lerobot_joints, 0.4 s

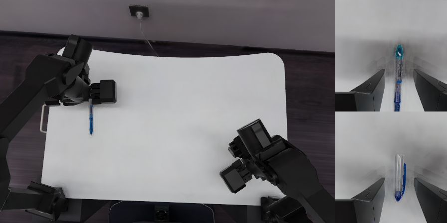R joints 30 66 32 -56 0 -5, 128 -233 23, 0 1 -100, 57 -82 0, 35. L joints -15 101 68 -58 0 -20, 294 231 26, -2 0 -100, 9 -100 0, 34. Camera 148 -6 751, 16 1 -99, 4 -100 0
{"right_j1.pos": 30.1, "right_j2.pos": 65.5, "right_j3.pos": 32.3, "right_j4.pos": -56.5, "right_j5.pos": -0.4, "right_j6.pos": -4.8, "right_grip.pos": 40, "left_j1.pos": -14.6, "left_j2.pos": 101.4, "left_j3.pos": 68.2, "left_j4.pos": -58.0, "left_j5.pos": 0.1, "left_j6.pos": -19.9, "left_grip.pos": 39}

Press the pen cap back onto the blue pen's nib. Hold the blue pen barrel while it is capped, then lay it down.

{"right_j1.pos": 29.9, "right_j2.pos": 62.5, "right_j3.pos": 40.9, "right_j4.pos": -68.3, "right_j5.pos": -0.5, "right_j6.pos": -4.9, "right_grip.pos": 40, "left_j1.pos": -14.6, "left_j2.pos": 98.8, "left_j3.pos": 75.3, "left_j4.pos": -67.6, "left_j5.pos": 0.1, "left_j6.pos": -19.8, "left_grip.pos": 39}
